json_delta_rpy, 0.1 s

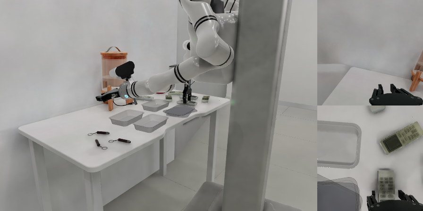R 268 -291 30, 0 0 -100, 9 -100 0, 62. L 347 329 173, 96 -5 -29, 1 -98 20, 26. Camera -394 1014 425, 53 -80 -28, -83 -56 0

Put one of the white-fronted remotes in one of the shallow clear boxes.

{"right": {"position": {"x": 0.2, "y": -0.2, "z": -1.0}, "grip": 0.49}, "left": {"position": {"x": -19.5, "y": -0.4, "z": -17.8}, "rotation": {"roll": 0.5, "pitch": 8.8, "yaw": 0.0}, "grip": 0.40}}
